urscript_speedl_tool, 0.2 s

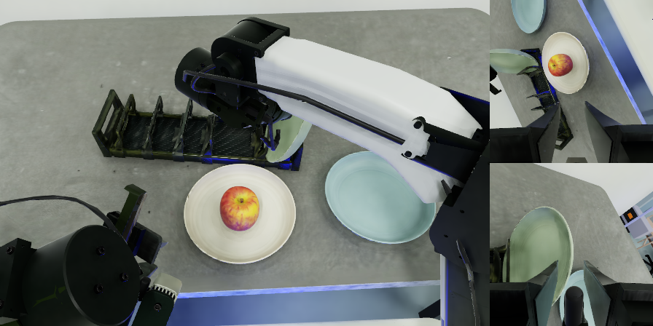R 93 409 417, 53 55 64, 83 -48 -28, 29. L -103 399 155, 33 78 53, -39 62 -68, 28. Camera 610, 0 82 58, 100 0 0

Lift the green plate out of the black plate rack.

speedl(in_tool([0.014, 0.007, 0.058, 0.00, -0.04, 0.06]), a=5) # right
rq_move(168) # right
speedl(in_tool([0.000, 0.000, 0.000, 0.00, 0.00, 0.00]), a=5) # left
rq_move(169) # left
